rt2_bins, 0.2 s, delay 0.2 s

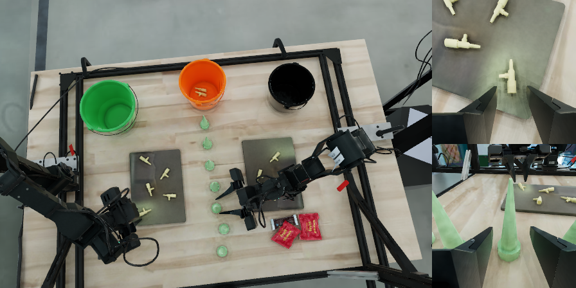R -130 -18 47, -16 95 -26, 99 16 -1, 40. L -129 248 32, 16 -47 -87, -95 -33 1, 31. Camera -194 -6 1035, 25 -2 -97, -11 -99 -1

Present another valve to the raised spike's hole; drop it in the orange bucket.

0 127 131 128 128 129 127 255 129 127 126 127 128 128 255
